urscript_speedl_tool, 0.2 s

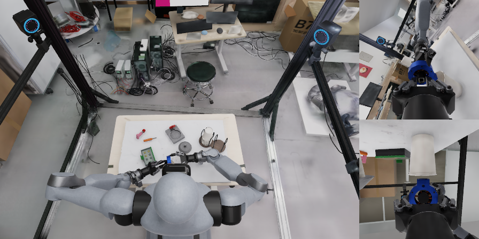R -74 1307 504, -98 -3 -17, 17 1 -98, 76. L -95 1307 500, 83 24 51, 9 83 -55, 24. Camera 1459, 0 84 54, 100 0 0

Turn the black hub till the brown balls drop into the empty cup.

speedl(in_tool([0.002, 0.001, 0.001, 0.00, 0.01, 0.00]), a=5) # right
rq_move(155) # right
speedl(in_tool([-0.002, 0.002, 0.000, 0.38, 0.00, 0.81]), a=5) # left
rq_move(255) # left
